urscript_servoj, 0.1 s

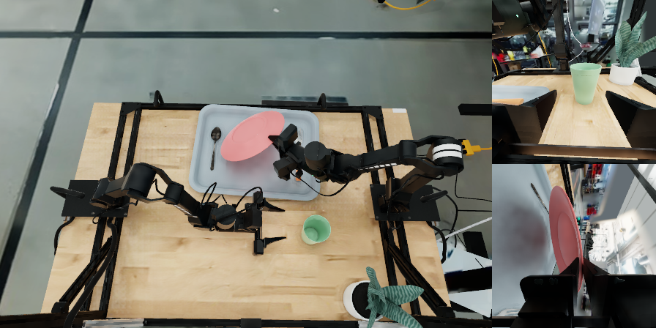R joints -10 91 36 39 30 -83, 163 -60 171, 65 72 -23, 14 19 97, 3. L joints -12 130 57 67 -13 0, -87 -90 89, 0 -100 -9, -100 0 -2, 77. Camera -305 26 1031, 40 -1 -91, 1 -100 1
servoj([-0.1764, 1.5848, 0.6323, 0.6790, 0.5294, -1.4466]) # right
rq_move(244) # right
servoj([-0.2043, 2.2620, 1.0006, 1.1771, -0.2318, 0.0031]) # left
rq_move(8) # left

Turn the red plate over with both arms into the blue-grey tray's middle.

servoj([-0.1774, 1.5827, 0.6358, 0.6779, 0.5335, -1.4438]) # right
rq_move(255) # right
servoj([-0.1897, 2.4752, 1.1667, 1.2801, -0.1638, -0.0024]) # left
rq_move(0) # left
